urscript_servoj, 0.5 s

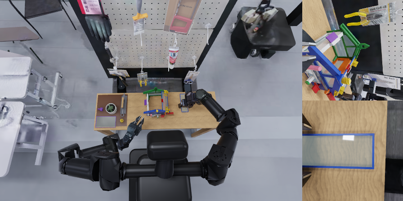R joints -50 -37 67 -66 -118 58 -53, 429 -235 80, 0 0 -100, 2 -100 0, 69. L joints -16 66 -81 -123 38 -15 38, 311 114 204, 81 -48 -33, -51 -86 0, 17. Camera 63 48 1354, 32 -1 -95, -3 -100 0
servoj([-0.8792, -0.6410, 1.1688, -1.1473, -2.0660, 1.0165, -0.9212]) # right
rq_move(89) # right
servoj([-0.2739, 1.1545, -1.4164, -2.1546, 0.6634, -0.2657, 0.6640]) # left
rq_move(215) # left

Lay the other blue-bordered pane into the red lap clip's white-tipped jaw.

servoj([-0.8792, -0.6403, 1.1691, -1.1461, -2.0654, 1.0164, -0.9207]) # right
rq_move(219) # right
